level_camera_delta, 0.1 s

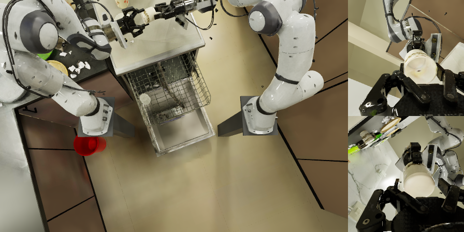R -110 889 695, -92 -9 -38, 37 -50 -78, 85. L -142 889 679, 90 0 44, 22 86 -45, 67. Camera 1129, 0 98 18, 100 0 0

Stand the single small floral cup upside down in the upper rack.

R499500500500500500459 L500500500500500500460
